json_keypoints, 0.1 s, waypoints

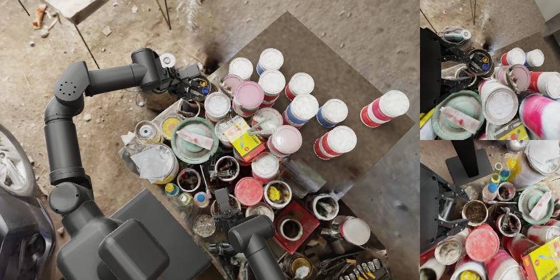R 335 -85 213, 7 18 -98, 94 -35 0, 55. L 517 413 200, 35 -13 -93, -37 -93 -2, 43. Camera 291 -26 1540, 12 16 -98, 80 -61 0
{"right": {"points": [326.4, -106.1, 330.3, 299.7, -71.5, 212.4, 370.2, -97.8, 212.8]}, "left": {"points": [474.1, 428.7, 310.9, 504.8, 384.1, 199.2, 528.6, 442.9, 200.3]}}

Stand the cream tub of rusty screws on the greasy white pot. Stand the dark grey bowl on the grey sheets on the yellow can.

{"right": {"points": [301.8, -93.0, 299.0, 281.7, -57.1, 182.1, 340.4, -76.6, 182.4]}, "left": {"points": [499.6, 464.5, 286.2, 546.2, 426.5, 178.4, 558.4, 483.0, 179.3]}}
